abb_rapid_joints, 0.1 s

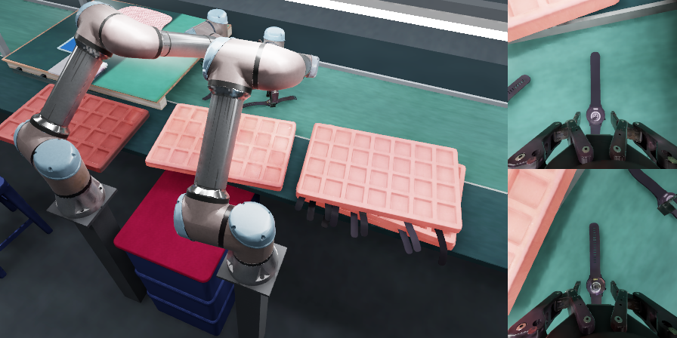R joints 95 -43 74 -121 -90 64, 730 -103 -2, 0 0 -100, 85 52 0, 65. L joints 69 -39 67 -117 -90 -9, 769 144 0, 0 -1 -100, 20 98 -1, 65. Camera -467 -488 1028, 60 23 -76, 36 -93 0
T_ROB_R: MoveAbsJ [95.4,-43.2,74.4,-121.2,-89.6,64.4], vmax, fine, tool0;
T_ROB_R: g_MoveTo 64.8;
T_ROB_L: MoveAbsJ [68.8,-39.5,67.0,-116.9,-90.2,-9.0], vmax, fine, tool0;
T_ROB_L: g_MoveTo 65.4;

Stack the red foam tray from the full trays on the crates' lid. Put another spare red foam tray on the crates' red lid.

T_ROB_R: MoveAbsJ [94.8,-46.2,74.9,-118.7,-89.6,64.2], vmax, fine, tool0;
T_ROB_R: g_MoveTo 65.4;
T_ROB_L: MoveAbsJ [68.4,-42.3,67.9,-114.9,-90.2,-7.9], vmax, fine, tool0;
T_ROB_L: g_MoveTo 64.5;
